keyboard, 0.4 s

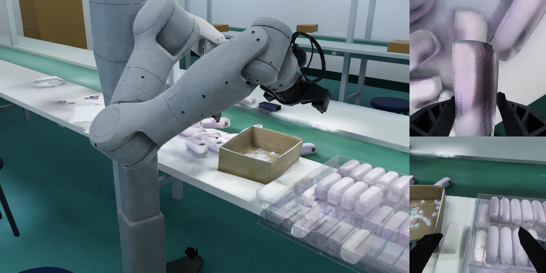R 234 269 882, 49 60 63, 79 -1 -61, 82. L 41 477 1389, -1 100 0, -17 0 99, 41. Camera 557, 0 36 93, 100 0 0

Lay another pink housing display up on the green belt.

L> d62 f9 w97 q24 x12
